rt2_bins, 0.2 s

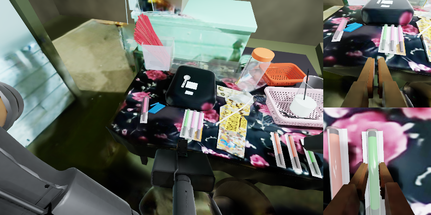R 577 -547 27, 37 -11 -92, -29 -96 0, 12. L 561 -65 91, 84 -9 -53, -10 -99 0, 3. Base. Head 0 52. Camera 341 -4 545, 64 0 -77, -1 -100 0

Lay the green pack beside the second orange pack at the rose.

0 129 128 123 128 128 128 236 128 128 128 128 128 128 244 128 128 128 128 128
